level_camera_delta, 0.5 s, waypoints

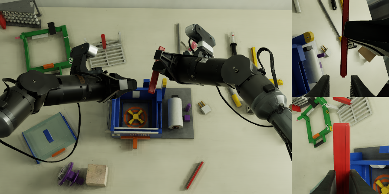R 59 629 369, -64 64 42, 70 71 -1, 14. L -19 612 311, 79 51 34, 60 -75 -29, 23. Camera 849, 3 91 42, 100 -4 0

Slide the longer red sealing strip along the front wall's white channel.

R500500500500500500486 L505500498500502499499
